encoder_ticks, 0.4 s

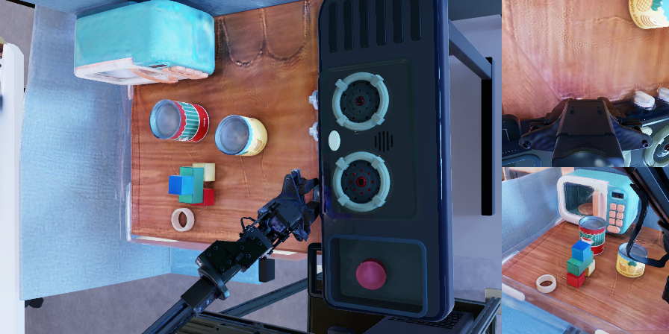R joints -29 16 30 22 29 -141, 311 -138 30, 33 1 -95, 94 5 33, 29. Camera 364 -489 755, -2 53 -85, 3 -85 -53
1719,2226,2388,2303,2373,448,29

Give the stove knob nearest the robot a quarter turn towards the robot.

1714,2221,2395,2338,2362,419,24
